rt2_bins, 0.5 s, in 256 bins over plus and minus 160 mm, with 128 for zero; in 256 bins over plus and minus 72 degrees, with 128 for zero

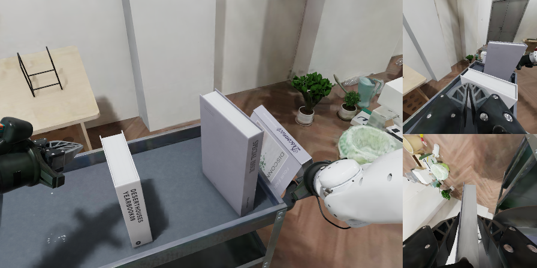R 598 -367 50, 69 -28 -67, -5 90 -43, 29. L 661 148 252, 52 -75 -41, -82 -57 0, 0. Camera 187 66 676, 70 -24 -67, -33 -94 0

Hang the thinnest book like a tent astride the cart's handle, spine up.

0 129 123 128 119 131 129 255 128 128 128 128 128 128 255
